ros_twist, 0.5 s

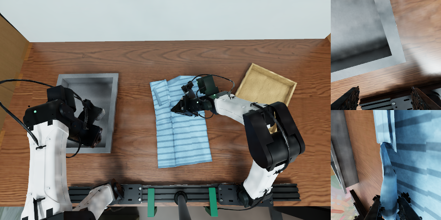R 337 18 58, -1 82 -57, 0 -57 -82, 11. L 193 309 174, 0 -1 -100, -31 -95 1, 44. Camera 64 35 799, 35 3 -94, 1 -100 -3

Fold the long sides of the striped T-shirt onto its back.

right_twist: {linear: {x: 0.000, y: -0.002, z: -0.010}, angular: {x: 0.00, y: -0.01, z: -0.01}}
right_gripper: {position: 0.000}
left_twist: {linear: {x: 0.000, y: 0.000, z: 0.000}, angular: {x: 0.00, y: 0.00, z: 0.00}}
left_gripper: {position: 0.045}
